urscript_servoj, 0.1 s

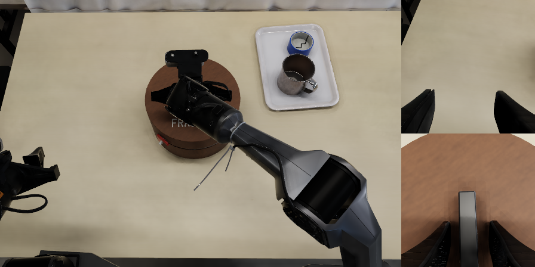R joints 48 119 -99 -27 55 60, 389 24 141, 50 1 -87, 4 -100 1, 35. L joints 4 35 -35 2 49 -2, 198 321 245, 73 11 -67, 14 -99 -1, 55. Camera 8 -16 849, 37 3 -93, 3 -100 -1
servoj([0.8435, 2.0846, -1.7365, -0.4755, 0.9659, 1.0388]) # right
rq_move(165) # right
servoj([0.0734, 0.6132, -0.6180, 0.0347, 0.8517, -0.0436]) # left
rq_move(114) # left

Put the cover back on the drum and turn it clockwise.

servoj([0.8436, 2.0776, -1.7340, -0.4732, 0.9612, 1.0198]) # right
rq_move(162) # right
rq_move(115) # left
